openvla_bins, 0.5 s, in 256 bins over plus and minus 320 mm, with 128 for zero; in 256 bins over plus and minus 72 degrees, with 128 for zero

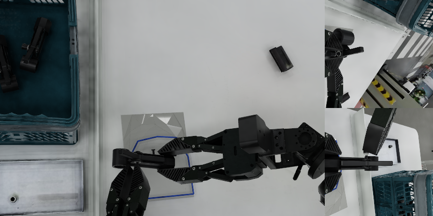R 6 100 785, -91 14 39, 1 -93 36, 30. L -49 114 732, 16 -74 65, 92 -13 -38, 10. Camera 846, 24 -27 -93

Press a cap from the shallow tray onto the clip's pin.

128 128 128 128 128 128 0 128 126 128 128 128 128 0
